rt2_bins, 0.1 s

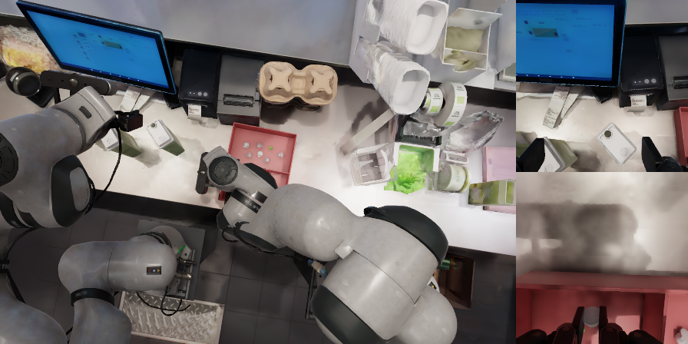R 254 107 40, 1 1 -100, 100 0 1, 17. L 348 366 395, 46 2 -89, 0 -100 -3, 89. Camera 183 15 1104, 11 2 -99, 16 -99 0

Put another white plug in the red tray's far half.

0 133 123 134 128 129 142 255 128 128 128 128 128 128 1
